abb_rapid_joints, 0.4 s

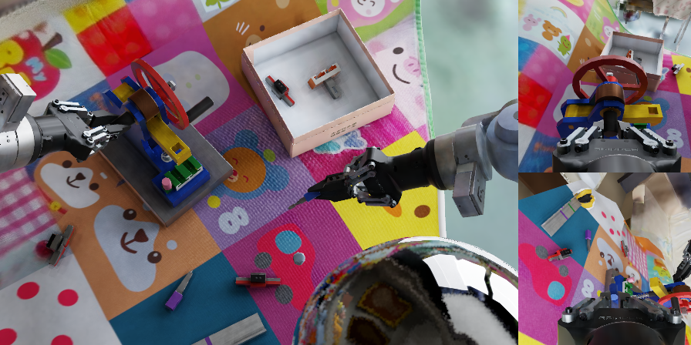R joints -109 -3 43 123 -9 23 -6, 339 -130 155, 33 79 -52, 58 27 77, 11. L joints -52 -43 106 -91 -80 8 32, 544 91 180, 22 -68 -70, -95 -32 1, 20. Camera 33 93 1113, 35 -15 -92, -40 -92 0
T_ROB_R: MoveAbsJ [-108.6,-2.7,42.7,122.6,-8.5,22.5,-5.9], vmax, fine, tool0;
T_ROB_R: g_MoveTo 11.1;
T_ROB_L: MoveAbsJ [-52.3,-42.7,105.7,-91.4,-80.4,8.3,31.7], vmax, fine, tool0;
T_ROB_L: g_MoveTo 19.9;

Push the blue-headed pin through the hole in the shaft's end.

T_ROB_R: MoveAbsJ [-110.9,-12.3,47.6,116.0,-19.7,28.1,7.3], vmax, fine, tool0;
T_ROB_R: g_MoveTo 0.0;
T_ROB_L: MoveAbsJ [-52.1,-42.9,105.6,-91.4,-80.3,7.9,31.4], vmax, fine, tool0;
T_ROB_L: g_MoveTo 0.0;
